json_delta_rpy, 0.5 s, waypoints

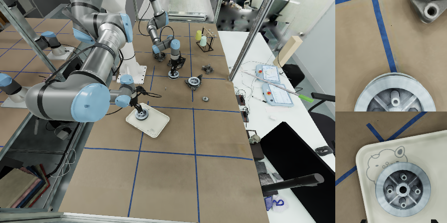R 136 -508 105, 0 0 -100, 76 -66 0, 88. L 418 9 41, 0 0 -100, -27 -96 0, 79. Camera 406 -1131 1004, -2 57 -82, 100 5 1

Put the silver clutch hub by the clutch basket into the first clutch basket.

{"right": {"position": {"x": 0.0, "y": -0.2, "z": 0.0}, "rotation": {"roll": 0.1, "pitch": 0.0, "yaw": 0.0}}, "left": {"position": {"x": -0.2, "y": 1.2, "z": 5.5}, "grip": 0.26}}
